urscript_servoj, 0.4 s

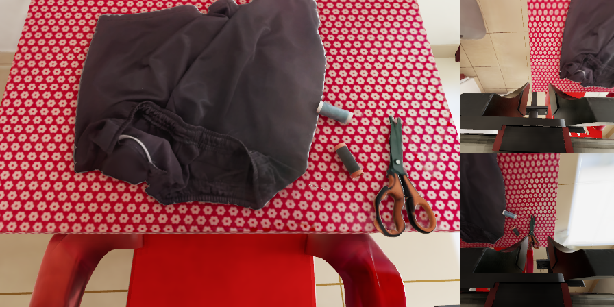R joints 14 90 88 -63 7 16, 331 -326 200, 43 -2 -90, -6 -100 -1, 44. L joints -8 95 92 -64 -2 -5, 350 355 198, 40 -3 -92, -4 -100 1, 45. Camera 44 7 552, 40 -3 -92, -4 -100 2
servoj([0.2476, 1.5775, 1.5312, -1.0973, 0.1182, 0.2841]) # right
rq_move(125) # right
servoj([-0.1344, 1.6501, 1.6069, -1.1204, -0.0299, -0.0864]) # left
rq_move(123) # left

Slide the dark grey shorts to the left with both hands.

servoj([0.3581, 1.7015, 1.5067, -0.9583, 0.2082, 0.4429]) # right
rq_move(127) # right
servoj([-0.2128, 1.7911, 1.6001, -0.9877, -0.0702, -0.1664]) # left
rq_move(126) # left
